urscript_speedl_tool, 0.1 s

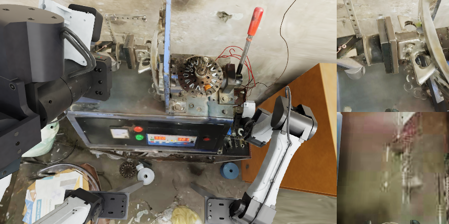R 357 983 272, -3 77 64, 100 3 1, 22. L -129 343 200, 16 68 71, 98 -1 -21, 0. Camera 710, 0 96 28, 100 0 0

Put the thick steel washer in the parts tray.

speedl(in_tool([0.024, 0.002, 0.060, -0.04, 0.00, 0.01]), a=5) # right
rq_move(210) # right
speedl(in_tool([0.000, 0.000, 0.000, 0.00, 0.00, 0.00]), a=5) # left
rq_move(255) # left
